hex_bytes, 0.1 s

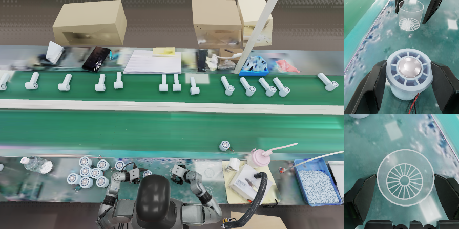R 28 1081 168, -61 75 26, 41 2 91, 69. L -129 1054 151, 90 42 14, 16 -1 -99, 47. Camera 1109, 1 89 46, 100 -1 0

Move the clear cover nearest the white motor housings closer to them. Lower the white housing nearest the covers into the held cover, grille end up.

7F67FC80380080080024B800800800800800800FA7
